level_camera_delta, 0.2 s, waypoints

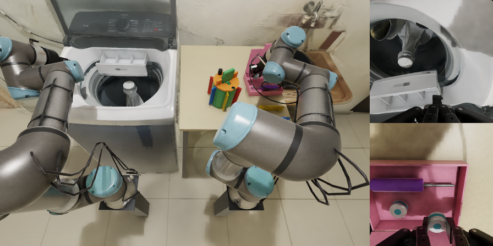R 374 673 703, -3 93 37, -100 -1 -7, 32. L -495 593 673, 18 74 64, -96 0 28, 0. Camera 1611, 1 85 52, 100 -2 0

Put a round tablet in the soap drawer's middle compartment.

R418449500501497501469 L500500500
